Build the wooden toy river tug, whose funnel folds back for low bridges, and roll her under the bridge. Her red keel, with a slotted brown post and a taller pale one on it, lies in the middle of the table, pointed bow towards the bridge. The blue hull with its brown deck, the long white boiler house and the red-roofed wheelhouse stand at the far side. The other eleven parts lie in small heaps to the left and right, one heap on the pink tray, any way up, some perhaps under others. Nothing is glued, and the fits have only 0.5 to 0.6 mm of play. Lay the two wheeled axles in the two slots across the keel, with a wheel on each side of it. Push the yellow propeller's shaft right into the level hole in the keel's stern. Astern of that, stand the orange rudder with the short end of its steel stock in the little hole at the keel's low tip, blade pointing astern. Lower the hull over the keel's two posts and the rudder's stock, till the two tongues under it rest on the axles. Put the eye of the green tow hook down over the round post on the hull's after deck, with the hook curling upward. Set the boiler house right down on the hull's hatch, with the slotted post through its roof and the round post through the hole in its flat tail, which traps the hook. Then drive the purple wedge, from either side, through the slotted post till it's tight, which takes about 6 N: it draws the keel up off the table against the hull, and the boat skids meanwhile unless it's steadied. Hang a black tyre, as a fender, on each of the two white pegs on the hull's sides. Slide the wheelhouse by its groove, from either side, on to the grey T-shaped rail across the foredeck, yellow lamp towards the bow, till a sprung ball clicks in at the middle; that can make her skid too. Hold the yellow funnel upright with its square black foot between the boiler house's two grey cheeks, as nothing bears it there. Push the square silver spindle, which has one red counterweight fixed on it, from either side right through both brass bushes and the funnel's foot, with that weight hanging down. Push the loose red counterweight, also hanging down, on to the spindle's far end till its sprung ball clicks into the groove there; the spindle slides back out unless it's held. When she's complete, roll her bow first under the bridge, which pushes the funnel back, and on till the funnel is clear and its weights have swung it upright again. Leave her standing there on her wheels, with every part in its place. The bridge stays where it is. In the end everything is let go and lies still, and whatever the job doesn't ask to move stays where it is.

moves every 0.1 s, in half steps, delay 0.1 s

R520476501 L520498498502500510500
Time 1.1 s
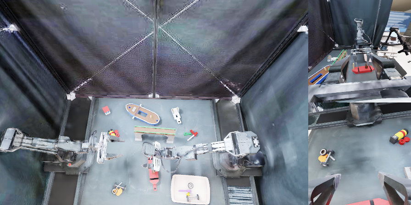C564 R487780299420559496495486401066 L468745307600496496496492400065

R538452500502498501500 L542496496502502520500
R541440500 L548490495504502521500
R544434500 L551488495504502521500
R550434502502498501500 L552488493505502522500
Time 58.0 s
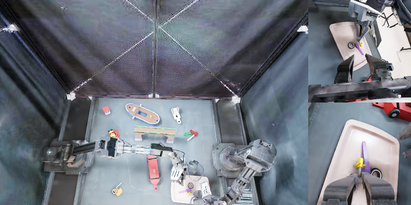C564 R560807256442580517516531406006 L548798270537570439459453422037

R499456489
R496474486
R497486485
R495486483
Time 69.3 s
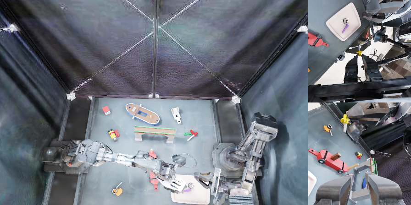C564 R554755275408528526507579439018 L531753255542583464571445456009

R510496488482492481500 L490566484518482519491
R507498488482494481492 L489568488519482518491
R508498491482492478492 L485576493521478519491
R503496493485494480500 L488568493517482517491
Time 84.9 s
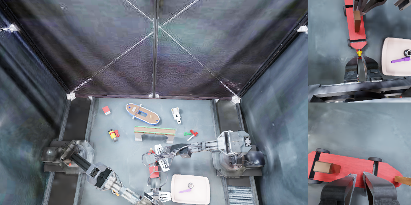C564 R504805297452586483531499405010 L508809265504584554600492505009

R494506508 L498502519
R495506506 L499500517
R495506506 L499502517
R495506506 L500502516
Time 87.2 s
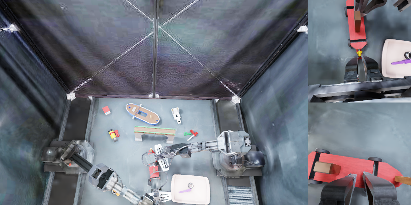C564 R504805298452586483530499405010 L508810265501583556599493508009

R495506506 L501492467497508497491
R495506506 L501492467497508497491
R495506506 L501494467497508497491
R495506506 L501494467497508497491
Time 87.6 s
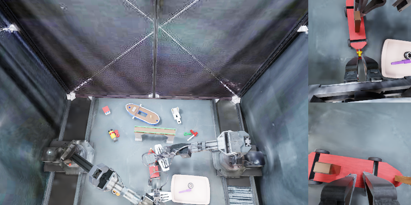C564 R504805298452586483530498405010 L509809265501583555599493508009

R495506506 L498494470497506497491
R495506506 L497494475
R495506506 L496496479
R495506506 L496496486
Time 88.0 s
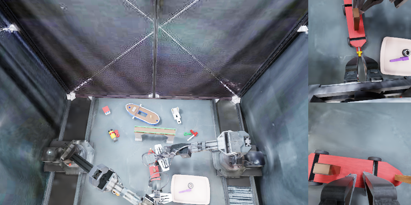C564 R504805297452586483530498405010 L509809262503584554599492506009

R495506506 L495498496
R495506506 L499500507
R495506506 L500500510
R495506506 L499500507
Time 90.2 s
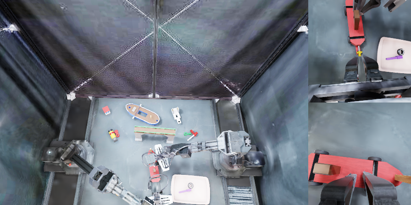C564 R504805297452586483530498405010 L510806261504583556599489510009

R495506506 L498518496506498502491
R495506506 L497518495
R495506506 L495518493
R495506506 L495518493
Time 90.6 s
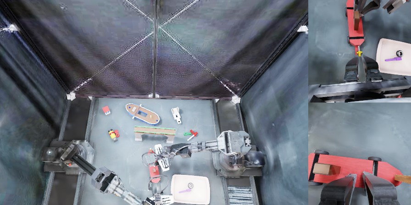C564 R504805297452586483530498405010 L511806261503581558599488512009

R495506506 L495518493
R495506506 L495514493
R495506506 L497510495
R495506506 L500504497
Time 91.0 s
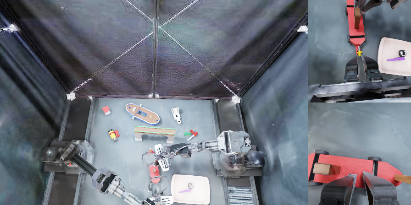C564 R504805297452586483530498405010 L510808261502581559599489512009

R495506506
R495506506
R495506506
R495506506
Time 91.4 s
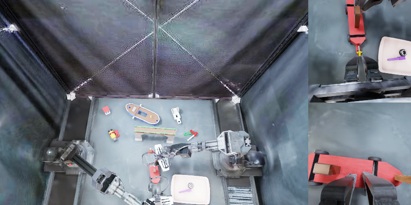C564 R504805297452586483530498405010 L510808260502581559599489511009

R495506506 L500502503
R495506506 L497504503
R495506506 L498506506501500498491
R495506506 L498506506
R495506506 L498500506
R495506506 L499498504
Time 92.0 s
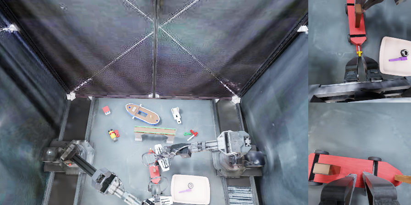C564 R504805297452586483530498405010 L510810261503580560599488511009

R495506506 L501498506
R495506506 L499496504
R495506506 L499496504
R495506503 L499496504
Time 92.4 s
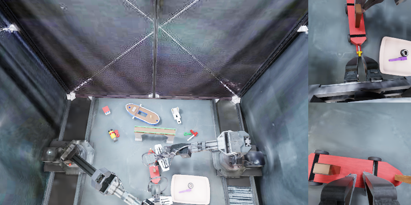C564 R504805297452586483530498405010 L510810261503580560599488511009

R495506506 L501498506
R495506506 L499498507
R495506506 L500498510
R495506506 L500498510
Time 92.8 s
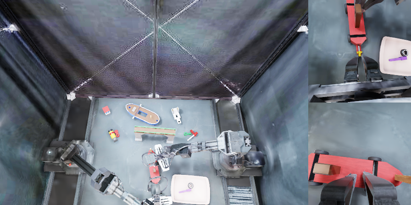C564 R504805297452586483530498405010 L510810261504580560599488510009

R495506506 L500500510
R495506506 L502500510
R495506506 L500500510
R495506506 L500500510
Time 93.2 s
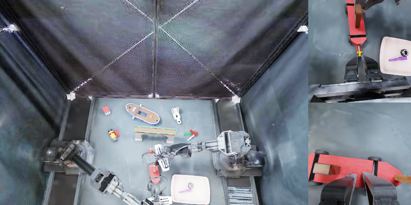C564 R504805297452586483530498405010 L510810261504580560599488510009

R495506506 L498500509
R495506506 L499496507
R495506506 L501496508
R495506506 L504494508
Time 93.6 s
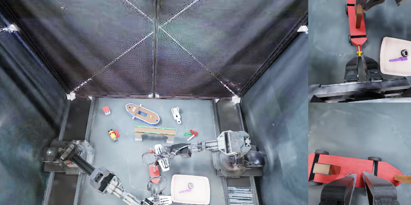C564 R504805297452586483530498405010 L509810261503580559599488510009

R495506506 L505496509
R495506506 L505498509
R495506506 L507500508
R495506506 L505502507
R495506506 L503500505
R495506506 L503500505
R495506506 L501500511
R495506506 L500500513
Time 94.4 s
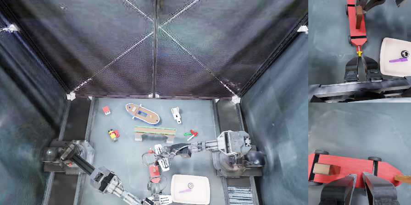C564 R504805297452586483530498405010 L509810262503580559599488511009

R495506506 L500500513
R495506506 L501500511
R495506506 L501500511
R495506506 L501498511
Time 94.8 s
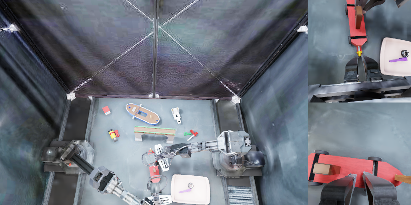C564 R504805297452586483530498405010 L509810262504581559599488510009

R495506506 L501498511
R495506506 L502498510
R495506506 L501500511
R495506506 L502498510
R495506506 L501498508
R495506506 L501498508
R495506506 L501498508
R495506506 L502498507
R495506506 L502498507
R495506503 L502500507
R495506503 L501500506
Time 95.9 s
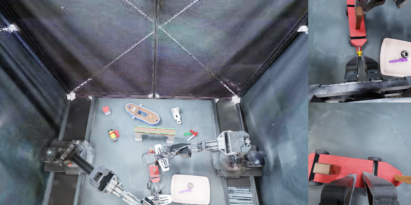C564 R504805298452586483530498405010 L509810263503580559599488511009

R495506503 L500502490
R495506506 L500502490
R495506503 L500502490
R495506503 L500500497
R495506503 L498502506
R495506503 L498502509
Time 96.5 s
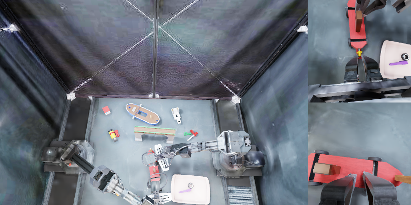C564 R504805298452586483530498405010 L509810265503580560599488511009

R495506506 L497502513
R495506506 L498502519
R495506503 L498502524
R495506503 L498502524
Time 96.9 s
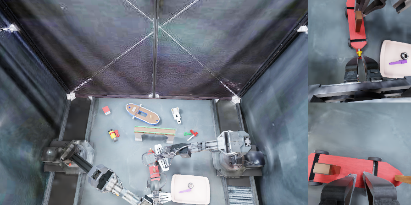C564 R504805298452586483530498405010 L509810265505581559599487510009

R495506503 L498502522
R496506505 L499500520
R495506503 L500502523502494501491
R495506503 L500502523502494501491
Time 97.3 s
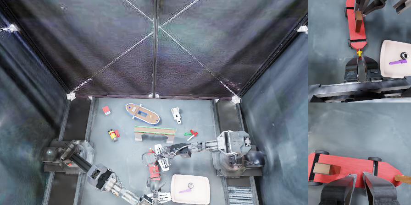C564 R504805298452586483530499405010 L509809265505581558599487509009

R495506503 L499502520
R495506503 L499502520
R495506503 L499502520
R495506503 L501502518
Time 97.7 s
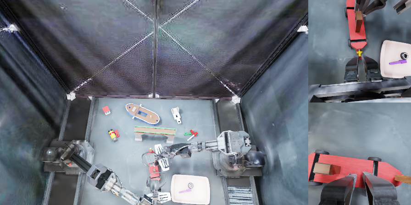C564 R504805298451586483530499405010 L509809265505581558599487509009

R496506502 L502502517
R496506502 L502502517
R497508503 L502502517
R496506502 L503502515
R496506502 L503502515
R496506502 L503502515
R496506502 L503502515
R496506502 L503502515
R496506502 L503502515
R496506502 L503502515
R496506502 L502500507
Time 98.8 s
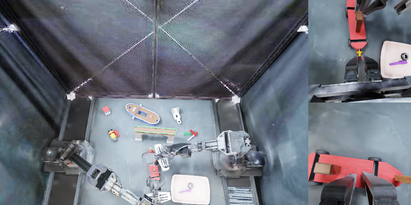C564 R504805298451586484530499405010 L508809265505581558599487509009

R496506502 L503500497500500500491
R497506500 L503500490
R497506500 L505498484
R497506500 L506496479
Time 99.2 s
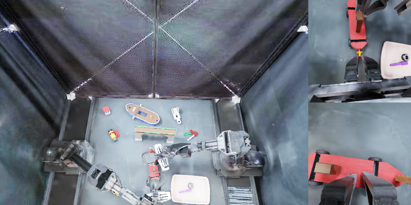C564 R504805298451586484530499405009 L508809266503581559599488511009

R497506500 L506496479
R497506500 L507496475
R497506500 L507494469498506499491
R497506500 L507492462498506496491
